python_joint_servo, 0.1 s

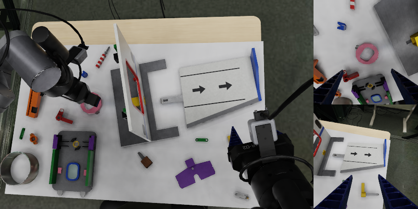R joints 48 -55 -4 -138 -32 24 -78, 245 -319 200, 72 19 -67, 26 -97 0, 56. L joints -37 24 -35 -87 35 97 66, 337 127 88, 0 0 -100, -34 -94 0, 103. Camera 155 -203 856, 21 13 -97, 3 -99 -13
right.servo_j([0.839, -0.956, -0.074, -2.407, -0.556, 0.421, -1.362])
right.gripper.move(0.056)
left.servo_j([-0.653, 0.412, -0.616, -1.518, 0.614, 1.684, 1.154])
left.gripper.move(0.103)

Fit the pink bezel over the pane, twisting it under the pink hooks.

right.gripper.move(0.057)
left.servo_j([-0.647, 0.405, -0.627, -1.488, 0.600, 1.645, 1.169])
left.gripper.move(0.092)
